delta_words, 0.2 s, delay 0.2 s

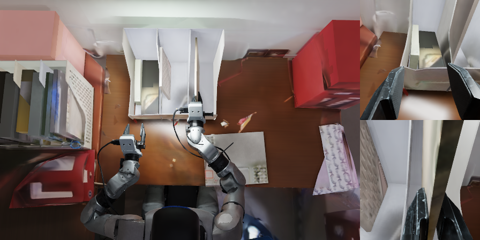R 61 1013 287, 4 17 98, 99 -10 -2, 7. L -161 1023 170, 4 25 97, 99 -11 -1, 45. Camera 1176, 0 98 19, 100 0 0

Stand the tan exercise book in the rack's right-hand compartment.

R left 4 down 8 near 1 tipright 1 close 7 L right 0 tipaway 0 open 1
